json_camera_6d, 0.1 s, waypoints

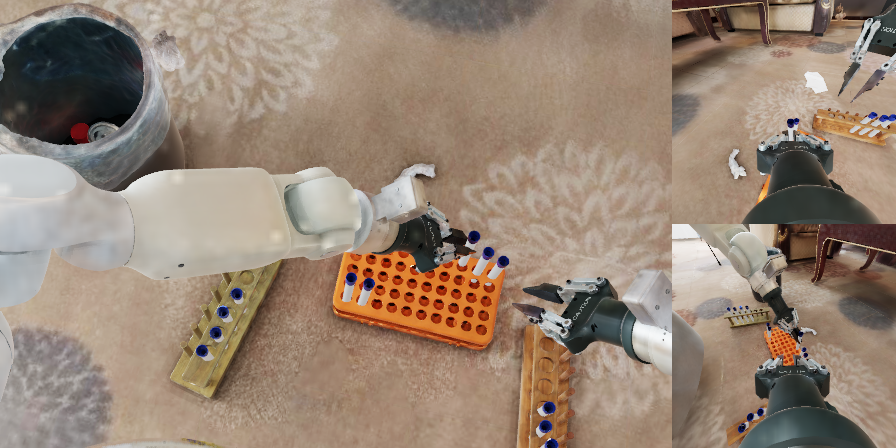R 235 93 1041, -52 -11 84, 62 -73 29, 24. L 184 33 1154, 70 16 70, 16 92 -37, 11. Camera 1212, 0 -38 -92
{"right": {"position": [0.235, 0.093, 1.041], "rotation": [-0.586, -0.674, -0.450, 0.618, -0.731, 0.290], "gripper": 0.024}, "left": {"position": [0.184, 0.033, 1.154], "rotation": [0.699, -0.370, -0.612, 0.162, 0.916, -0.367], "gripper": 0.011}}

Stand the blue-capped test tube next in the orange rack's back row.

{"right": {"position": [0.245, 0.101, 1.044], "rotation": [-0.553, -0.693, -0.462, 0.648, -0.707, 0.285], "gripper": 0.025}, "left": {"position": [0.187, 0.033, 1.160], "rotation": [0.707, -0.368, -0.604, 0.161, 0.915, -0.370], "gripper": 0.000}}
